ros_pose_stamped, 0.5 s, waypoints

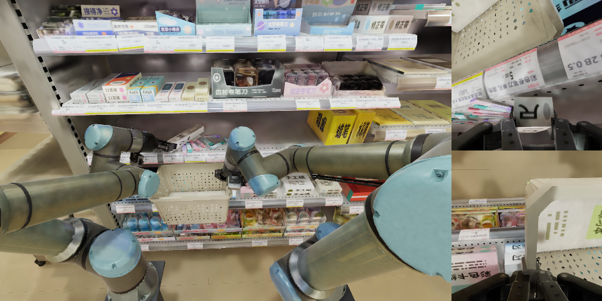R 302 -18 730, 41 11 -91, 1 99 12, 4. L 416 219 846, 69 -48 -54, 57 82 0, 37. Camera -329 15 1316, 83 -3 -56, -4 -100 -1
right_pose: {position: {x: 0.3015, y: -0.0182, z: 0.7302}, orientation: {x: 0.016, y: 0.976, z: 0.060, w: 0.207}}
right_gripper: {position: 0.0044}
left_pose: {position: {x: 0.4158, y: 0.2186, z: 0.8461}, orientation: {x: 0.260, y: 0.838, z: -0.142, w: 0.458}}
left_gripper: {position: 0.0366}

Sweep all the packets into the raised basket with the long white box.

right_pose: {position: {x: 0.3012, y: -0.0491, z: 0.7292}, orientation: {x: 0.015, y: 0.977, z: 0.059, w: 0.206}}
right_gripper: {position: 0.0005}
left_pose: {position: {x: 0.4158, y: 0.1846, z: 0.8445}, orientation: {x: 0.260, y: 0.839, z: -0.142, w: 0.457}}
left_gripper: {position: 0.0000}
